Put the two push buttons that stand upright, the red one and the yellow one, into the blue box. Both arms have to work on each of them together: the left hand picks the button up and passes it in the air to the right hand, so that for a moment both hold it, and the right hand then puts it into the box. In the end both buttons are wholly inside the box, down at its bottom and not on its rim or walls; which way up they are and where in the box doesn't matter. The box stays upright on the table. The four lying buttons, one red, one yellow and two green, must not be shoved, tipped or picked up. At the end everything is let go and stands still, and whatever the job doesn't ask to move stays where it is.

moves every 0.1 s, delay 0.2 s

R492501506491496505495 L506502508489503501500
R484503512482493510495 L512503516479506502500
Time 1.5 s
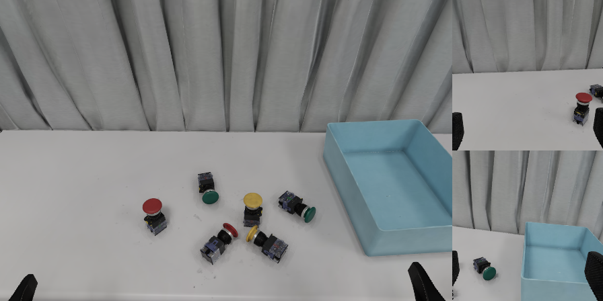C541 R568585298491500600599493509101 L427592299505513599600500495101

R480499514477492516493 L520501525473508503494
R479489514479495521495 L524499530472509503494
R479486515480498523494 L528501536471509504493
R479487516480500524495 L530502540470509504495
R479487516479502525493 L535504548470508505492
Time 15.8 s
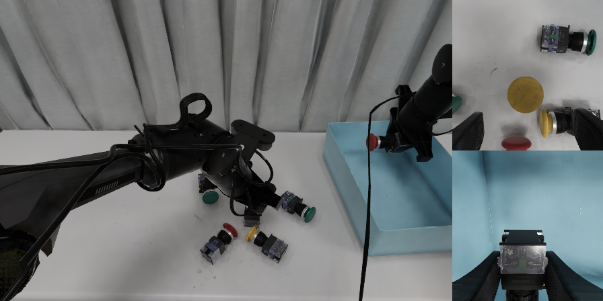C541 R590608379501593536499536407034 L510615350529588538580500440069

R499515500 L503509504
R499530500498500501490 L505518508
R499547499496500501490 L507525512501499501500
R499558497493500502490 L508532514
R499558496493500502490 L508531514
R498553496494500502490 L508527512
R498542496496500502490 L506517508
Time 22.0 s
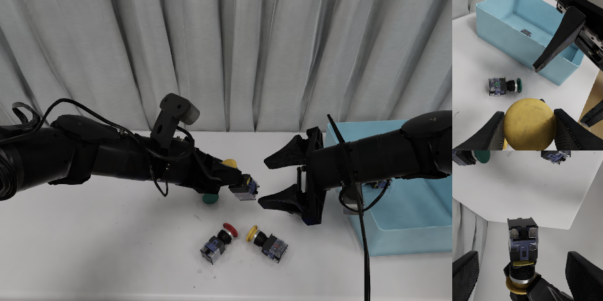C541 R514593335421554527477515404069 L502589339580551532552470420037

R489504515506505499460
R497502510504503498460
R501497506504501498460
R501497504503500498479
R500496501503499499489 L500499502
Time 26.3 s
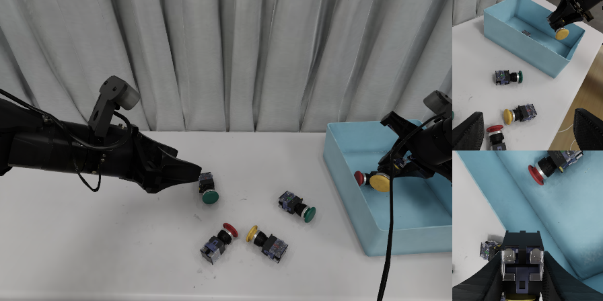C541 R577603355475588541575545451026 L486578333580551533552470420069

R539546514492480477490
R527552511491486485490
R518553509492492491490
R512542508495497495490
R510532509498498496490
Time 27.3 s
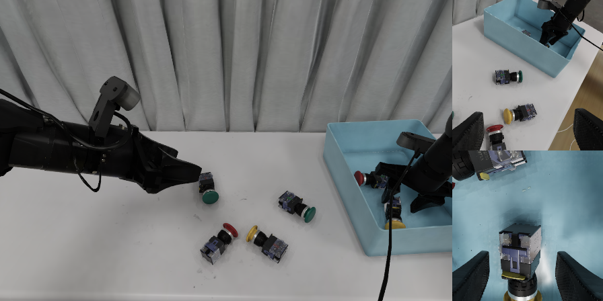C541 R590631357486598514593518469054 L486578333580551533552470420069

R508500508504500495500
R507500507504500496500
R505482504503500498500
R503464502503500499500
R501445501506500499500
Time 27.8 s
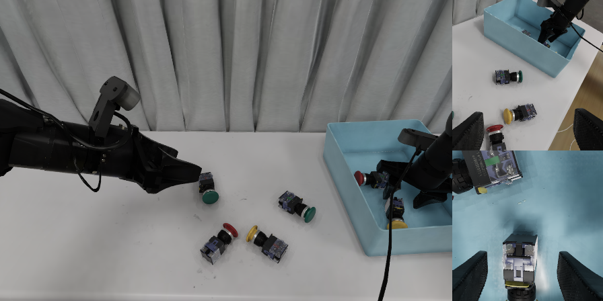C541 R592631359490598518594515470055 L486578333580551533552470420069

R501432500508500498500
R501436499508501498500
R501444499507501499500
R501466499504501500500
R501483499
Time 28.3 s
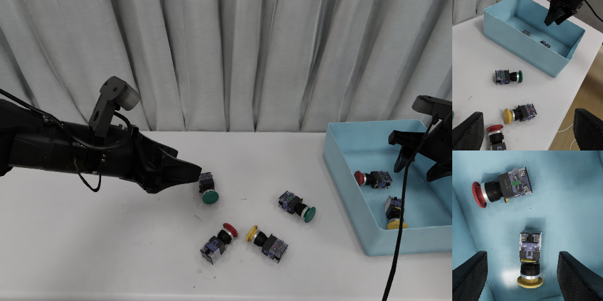C541 R592610360492596526595516472055 L486578333580551533552470420069

R502493499
R502496499
R502496500
R502496500
R502496500
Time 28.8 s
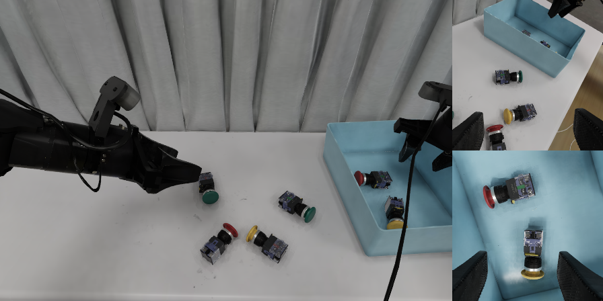C541 R592605360492596528595516472055 L486578333580551533552470420069

R501497500
hold
hold
hold
hold
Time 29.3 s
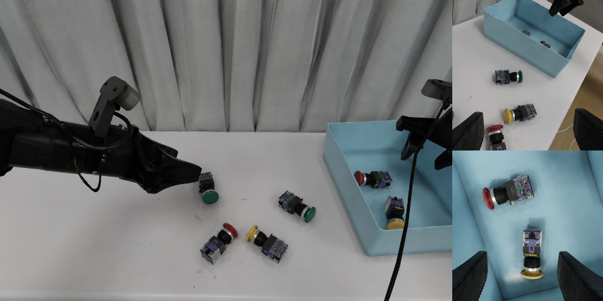C541 R592604360492596528595516472055 L486578333580551533552470420069

hold
hold
hold
hold
hold
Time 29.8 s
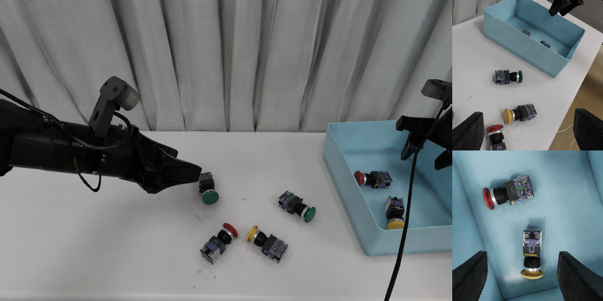C541 R592604360492596528595516472056 L486578333580551533552470420069

hold
hold
hold
hold
hold
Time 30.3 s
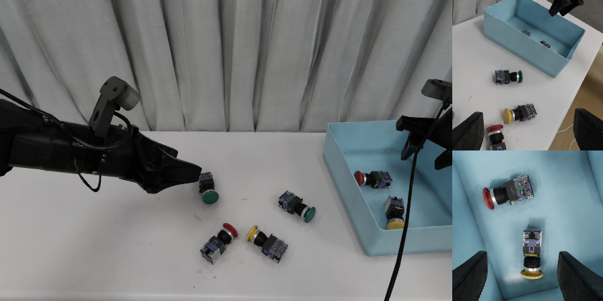C541 R592604360492596528595516472056 L486578333580551533552470420069

done
